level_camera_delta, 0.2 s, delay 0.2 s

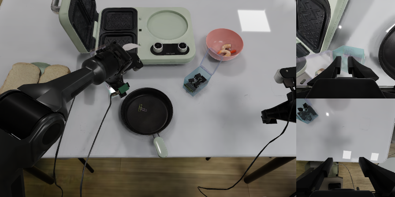R 346 539 236, 6 97 22, 99 -8 9, 70. L -126 633 408, -24 92 32, 49 40 -78, 15. Camera 680, 0 88 47, 100 0 0

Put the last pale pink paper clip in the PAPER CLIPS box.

R500500500500500500499 L522450479493516497501
